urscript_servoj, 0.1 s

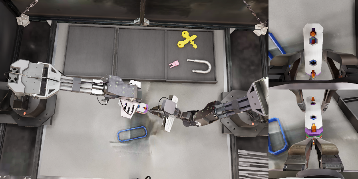R joints 14 10 55 -139 37 160, -12 -56 53, 19 83 -53, 97 -23 -2, 0. L joints 1 23 1 2 67 -167, 7 23 72, 0 0 -100, 98 -21 0, 38. Camera -164 10 1061, 23 1 -97, 5 -100 0
servoj([0.2386, 0.1825, 0.9516, -2.4267, 0.6541, 2.7891]) # right
rq_move(255) # right
servoj([0.0092, 0.3959, 0.0261, 0.0316, 1.1742, -2.9073]) # left
rq_move(69) # left

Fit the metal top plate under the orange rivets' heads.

servoj([0.2268, 0.2002, 0.9270, -2.4293, 0.6456, 2.7737]) # right
servoj([0.0051, 0.4215, -0.0126, 0.0312, 1.1793, -2.9114]) # left
rq_move(255) # left
